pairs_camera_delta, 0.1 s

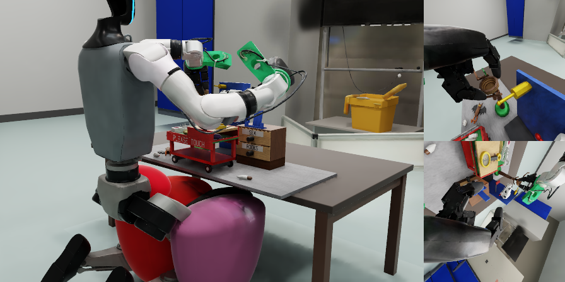R 115 -170 1116, -52 25 82, 35 -81 47, 59, tips -1 51 135, -3 119 128, -42 41 60. L -29 -181 1432, 7 96 29, -25 29 -92, 45, tips 2 -59 131, -2 -114 128, -42 -40 59. Camera 352, 0 -98 -20

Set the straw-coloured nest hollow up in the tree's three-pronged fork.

R: position x=+0 y=+0 z=+0 rotation rx=+0.0 ry=+0.0 rz=-0.1 grip=+6 thumb thumb_x=+0 thumb_y=+0 thumb_z=+0 index index_x=+0 index_y=-1 index_z=+0 | L: position x=+2 y=+10 z=-2 rotation rx=-1.2 ry=+0.8 rz=-0.3 grip=-45 thumb thumb_x=+0 thumb_y=+0 thumb_z=+0 index index_x=+0 index_y=+0 index_z=+0
